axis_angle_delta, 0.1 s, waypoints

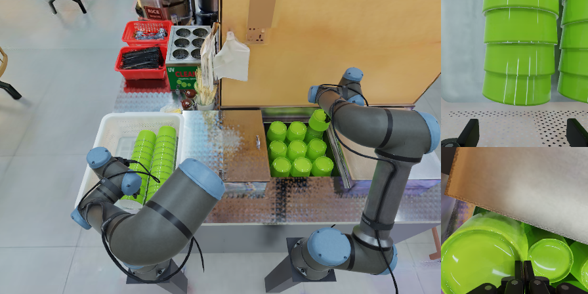R 676 -532 132, 0 0 -100, -94 -35 0, 4. L 243 442 154, -2 0 -100, 0 -100 0, 87. Camera -197 44 1188, 56 -1 -83, -1 -100 0

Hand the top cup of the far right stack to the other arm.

right position: 0.0 0.0 0.6; rotation: -0.48 -0.87 0.13 0.1; gripper: 0.0
left position: -0.2 0.2 -0.6; rotation: 0.01 -0.15 -0.99 0.5; gripper: 7.8
